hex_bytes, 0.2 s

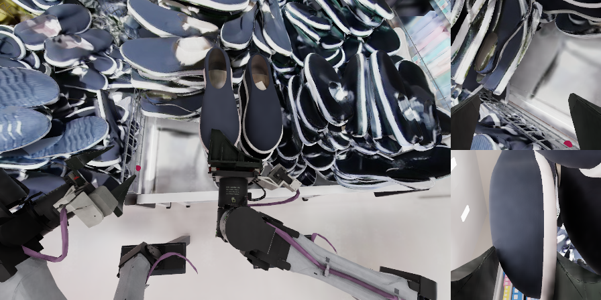R -6 365 166, 5 -5 100, 0 100 5, 41. L -223 409 118, 66 30 69, 41 63 -66, 80. Camera 764, 2 94 35, 100 -3 0

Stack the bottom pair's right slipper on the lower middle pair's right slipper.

7FF806801800800800B0D8058007FE80080080014B
